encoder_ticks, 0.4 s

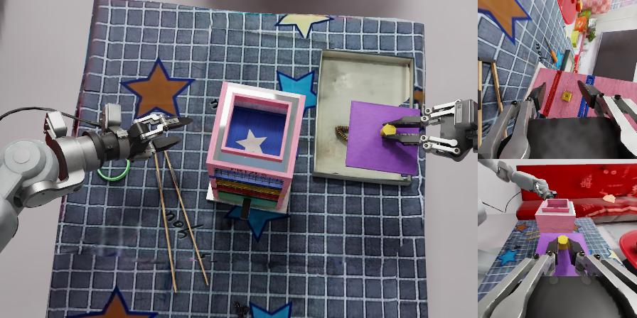R joints -36 19 1 86 50 -1 -78, 429 -227 309, 9 91 -41, 100 -10 0, 20. L joints 51 -33 3 -100 -141 33 -17, 468 124 149, 39 -78 -49, 31 -39 87, 61. Camera 137 3 1155, 27 1 -96, 4 -100 0
1639,2264,2054,3030,2620,2035,1157,20,2626,1676,2087,913,443,2424,1858,61

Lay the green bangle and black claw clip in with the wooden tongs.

1639,2264,2054,3030,2620,2035,1157,0,2445,1647,2173,927,327,2419,1555,62
